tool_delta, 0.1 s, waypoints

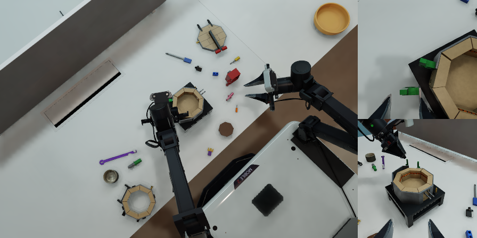R 232 980 322, -96 27 -5, -5 1 100, 38. L -77 1046 264, -11 80 59, 99 1 16, 30. Camera 1200, -2 98 22, 100 2 0

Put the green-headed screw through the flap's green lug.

R507493501505503498501 L506482468519507476501
